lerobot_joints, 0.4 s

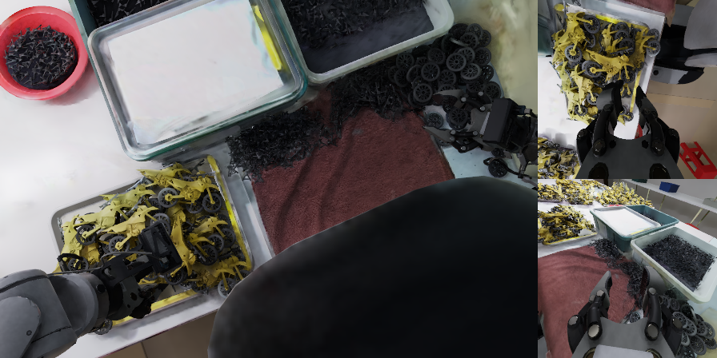R joints 28 19 -63 -104 -61 -24 -42, 306 -318 169, 64 74 -18, 76 -63 15, 51. L joints 18 -1 -1 -136 26 -32 -47, 219 217 162, -1 -40 -92, -98 -16 8, 19. Camera 194 29 944, 14 -6 -99, -37 -93 0
{"right_j1.pos": 27.5, "right_j2.pos": 19.4, "right_j3.pos": -63.3, "right_j4.pos": -104.3, "right_j5.pos": -61.2, "right_j6.pos": -24.3, "right_j7.pos": -42.3, "right_grip.pos": 42, "left_j1.pos": 18.3, "left_j2.pos": -1.3, "left_j3.pos": -1.0, "left_j4.pos": -135.7, "left_j5.pos": 25.7, "left_j6.pos": -31.6, "left_j7.pos": -46.8, "left_grip.pos": 16}

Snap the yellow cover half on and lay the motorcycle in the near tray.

{"done": true}
